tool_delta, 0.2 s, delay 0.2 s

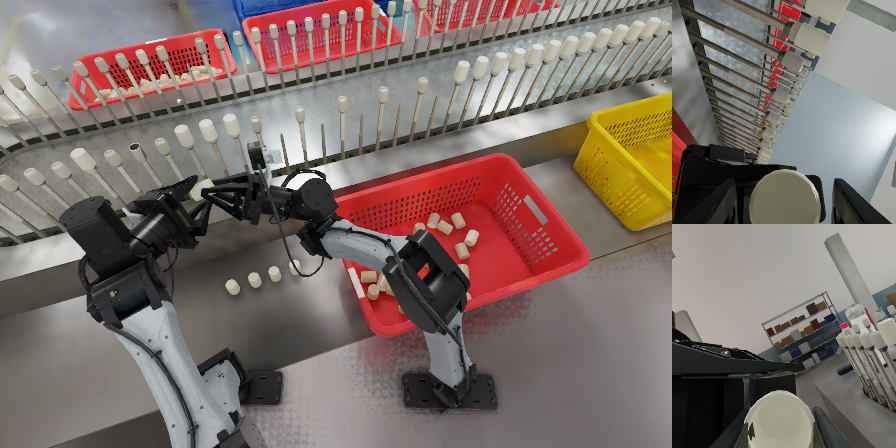R -233 500 392, -92 -39 -6, -25 44 86, 28. L -252 498 384, 35 22 91, -30 -89 34, 47. Camera 874, -2 84 54, 100 2 0

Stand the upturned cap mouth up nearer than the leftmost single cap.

R505499475499499499496 L520501486502502502495
